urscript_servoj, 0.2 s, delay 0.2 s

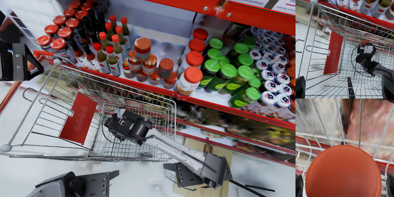R joints 55 190 107 29 49 39, 383 89 -302, 85 -12 -52, -8 -99 10, 91. L joints 11 76 99 -83 6 12, 276 264 319, 49 -1 -87, -5 -100 -1, 87. Camera 56 6 562, 44 -10 -89, -11 -99 5
servoj([0.9548, 3.3128, 1.8749, 0.5095, 0.8606, 0.6780]) # right
rq_move(18) # right
servoj([0.1968, 1.3270, 1.7195, -1.4557, 0.1108, 0.2169]) # left
rq_move(29) # left

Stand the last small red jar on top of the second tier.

servoj([0.9414, 3.3404, 1.9178, 0.5305, 0.8461, 0.6510]) # right
rq_move(150) # right
rq_move(30) # left
